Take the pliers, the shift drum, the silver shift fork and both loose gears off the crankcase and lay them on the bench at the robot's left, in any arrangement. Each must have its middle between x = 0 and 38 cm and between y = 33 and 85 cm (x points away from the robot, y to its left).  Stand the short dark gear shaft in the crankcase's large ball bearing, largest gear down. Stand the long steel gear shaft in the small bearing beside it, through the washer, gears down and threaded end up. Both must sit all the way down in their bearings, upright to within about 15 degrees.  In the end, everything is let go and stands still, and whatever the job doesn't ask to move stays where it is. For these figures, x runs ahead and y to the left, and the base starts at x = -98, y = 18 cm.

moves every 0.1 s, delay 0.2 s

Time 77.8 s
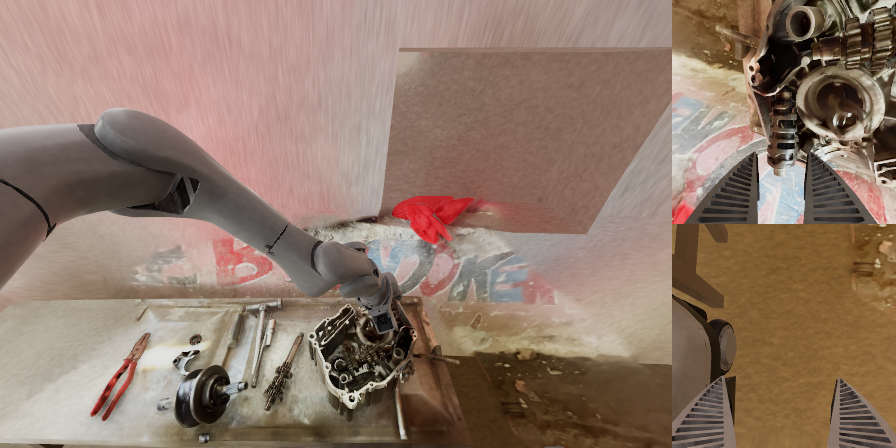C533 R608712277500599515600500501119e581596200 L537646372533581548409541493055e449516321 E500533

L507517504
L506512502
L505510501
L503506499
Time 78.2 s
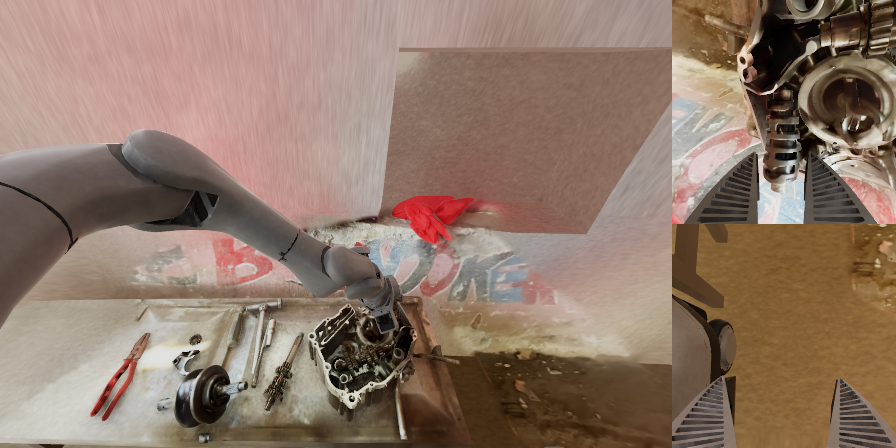C533 R608712277500599515600500501119e581596200 L540652376533582548409541493055e452521321 E500533

L501503498
L501501498
L501501498
L501501498500501500474
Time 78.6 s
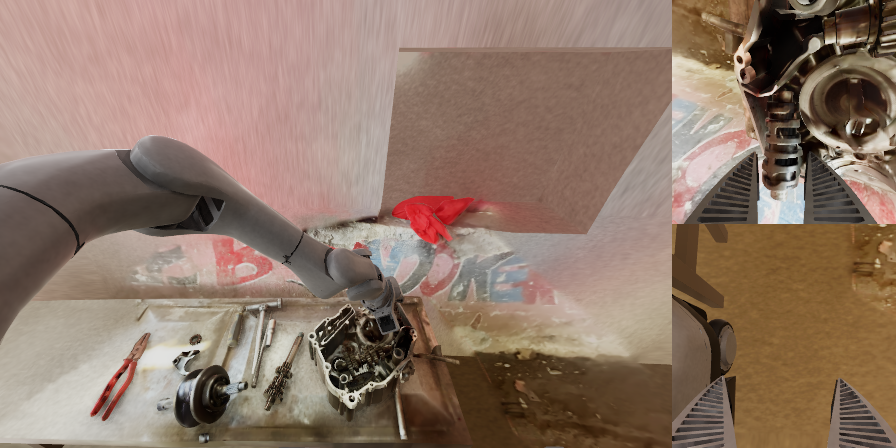C533 R608712277500599515600500501119e581596200 L541654377533582547409541493055e454523321 E500533

L501501497500501500474
L500502498499500500489
L500502498499500500490
L500502498499500500490
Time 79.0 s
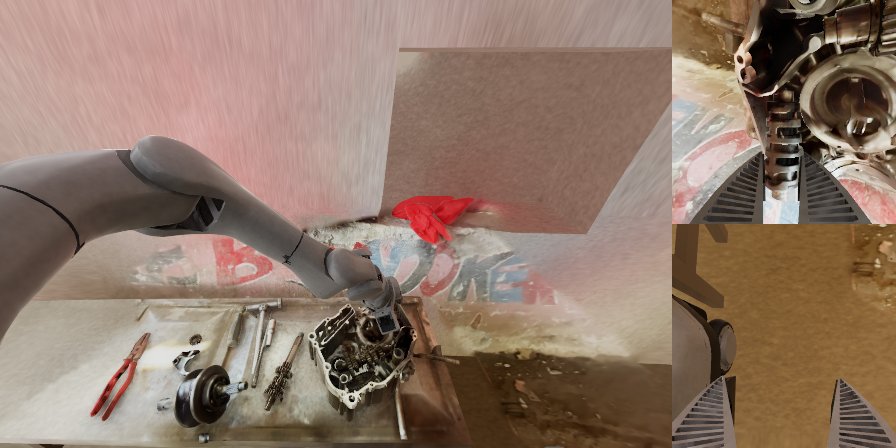C533 R608712277500599515600500501119e581596200 L541654377533581548409541494040e454523321 E500533

L500502498
L500502498
L500501498
L500501498
L500502498
L500501498
L500501498
L500501498
L500501498
L500501498
L500501498
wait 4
L499495500
L499488500
L500473502
L502461504
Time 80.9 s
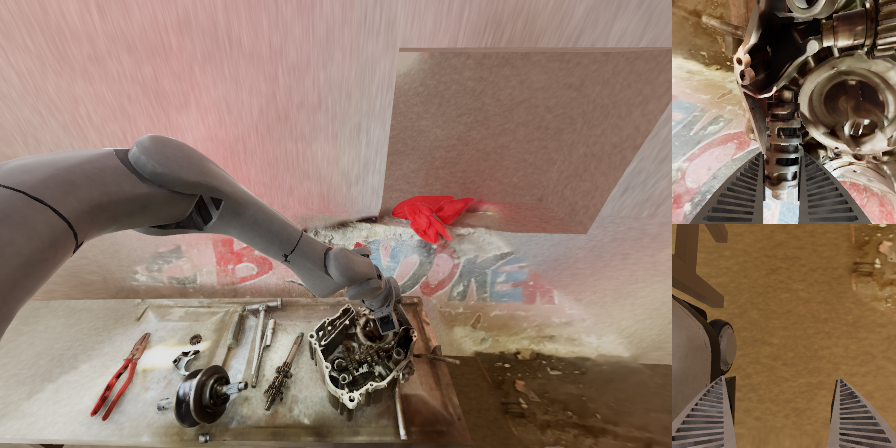C533 R608712277500599515600500501119e581596200 L540654376533582547409540493040e453521321 E500533

L481460500500501501490
L458464497498500503490
L439480495496499504490
L432492493496500504490e447481487
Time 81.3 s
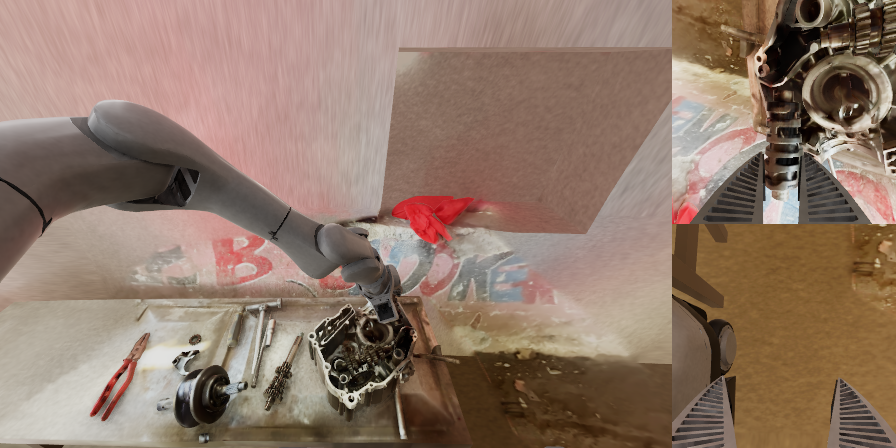C533 R608712277500599515600500501119e581596200 L536642373532584544408539493040e446512320 E500533

L429498491495500504490e446486484
L430498491495500503490
L431498491496500503490
L432497492496500503490
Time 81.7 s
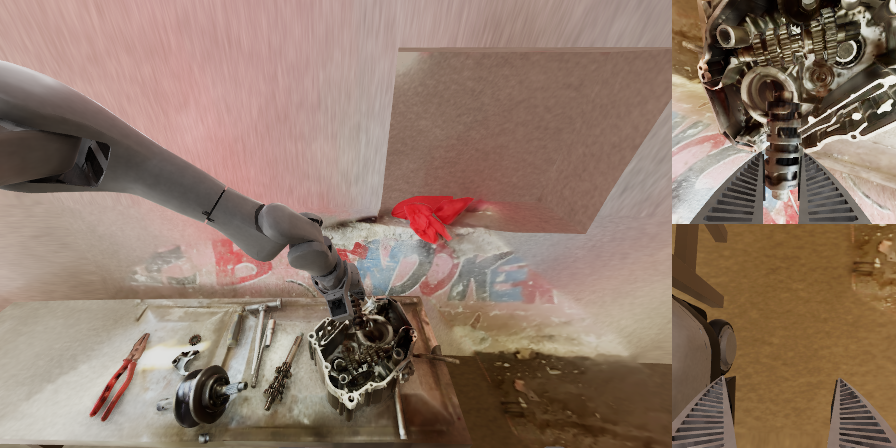C533 R608712277500599515600500501119e581596200 L508641367527589536406532491040e427504314 E500533

L433496492496500504490
L433496492496500504490
L433497492496500504490e461498469
L432497493496500504490e463502469
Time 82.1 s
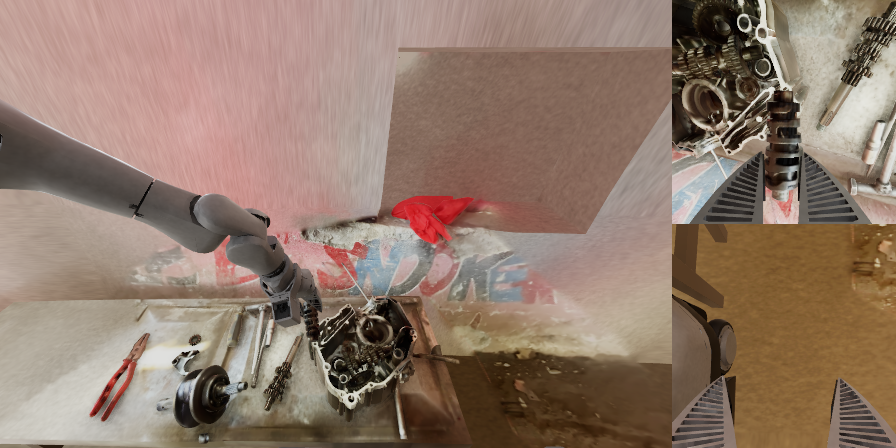C533 R608712277500599515600500501119e581596200 L479643359521594527404525489040e410499304 E500533

L429500491495499504490
L430500491495500504490
L431499493496500504490
L430499492496500504490e476511473
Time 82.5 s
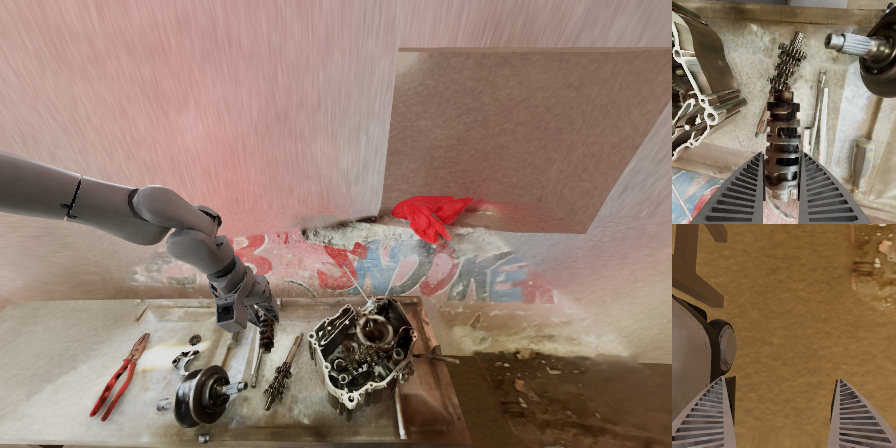C533 R608712277500599515600500501119e581596200 L451645352515597518402518488040e398499293 E500533

L430500492496500504490e477514475
L429504488495499504490
L429503487494499504490
L429502488494500504490
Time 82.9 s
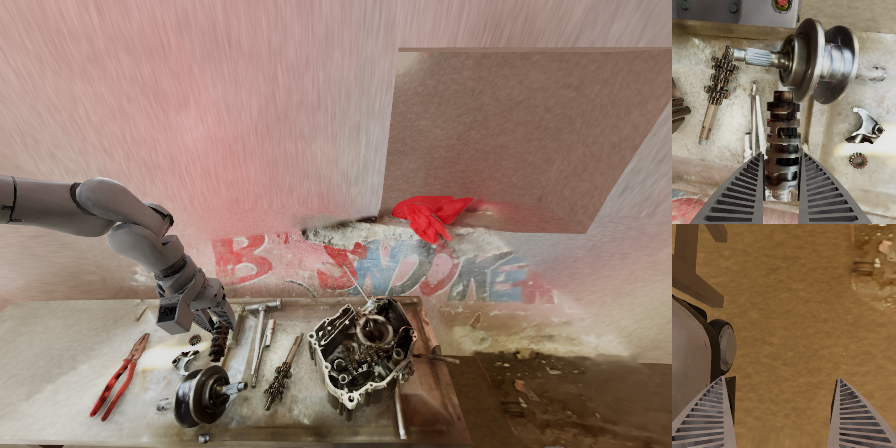C533 R608712277500599515600500501119e581596200 L422646347509599511401511488040e390502284 E500533

L428503488495500505490e494510496
L428506486494500506490e496512500
L433519482493499505490
L435530481493499505490
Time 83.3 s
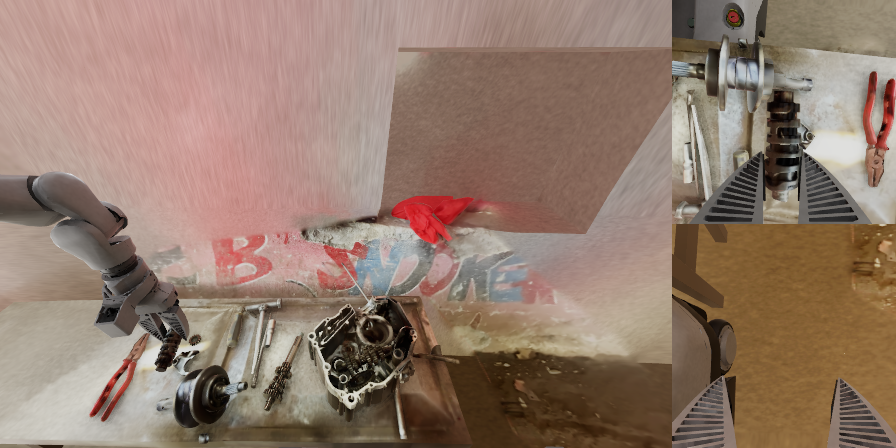C533 R608712277500599515600500501119e581596200 L394647341503600503401503488040e388505283 E500533

L457545489496500503490
L478558495
L491553498
L494543498
